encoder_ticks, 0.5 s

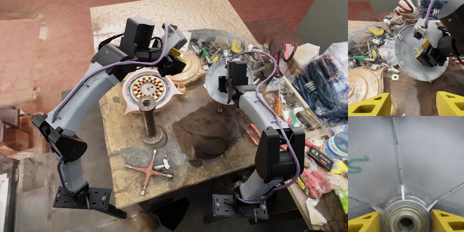R joints 9 98 74 -17 11 1, 480 -263 175, 76 -7 -64, 0 -99 11, 41. L joints -36 110 127 -46 20 13, 391 -46 380, 47 -76 -46, -86 -51 -4, 39. Camera -112 -40 874, 50 1 -87, 5 -100 2
2155,3160,2888,1854,2172,2061,41,1633,3295,3492,1523,2270,2195,39

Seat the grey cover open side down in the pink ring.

2176,3117,2867,1951,2203,2049,0,1633,3295,3492,1523,2270,2195,40
